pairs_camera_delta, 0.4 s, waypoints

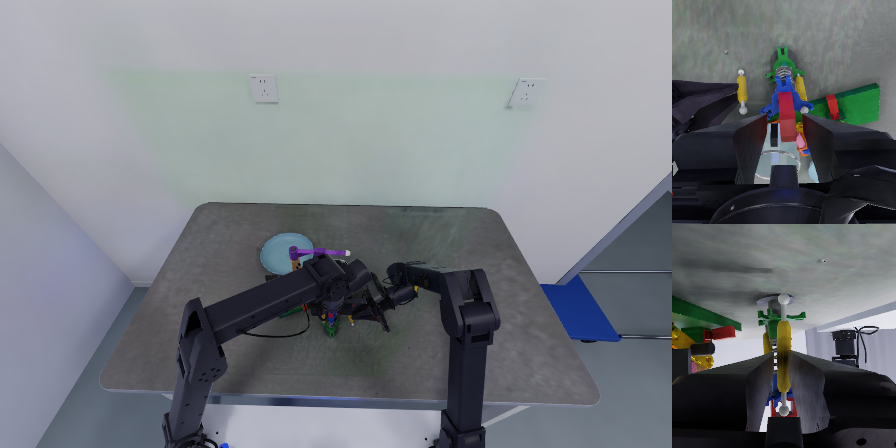R 54 274 824, -87 48 13, 24 64 -73, 10. L -12 232 754, -2 48 88, -100 0 -2, 29. Camera 849, 0 -70 -71

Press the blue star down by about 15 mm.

R: position x=-21 y=-14 z=+21 rotation rx=+0.1 ry=-10.2 rz=+5.7 grip=-7 | L: position x=+2 y=+9 z=+13 rotation rx=+0.9 ry=+0.5 rz=-0.8 grip=-14
